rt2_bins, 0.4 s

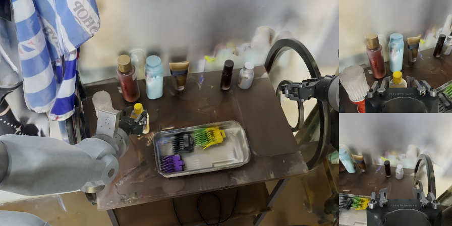R 495 -167 261, 68 12 -72, 18 -98 0, 58. L 557 208 122, 78 -32 -54, -38 -93 1, 40. Camera -10 184 957, 55 -6 -84, -11 -99 0

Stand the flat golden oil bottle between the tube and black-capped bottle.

0 128 128 128 128 128 128 108 133 126 124 128 128 128 157
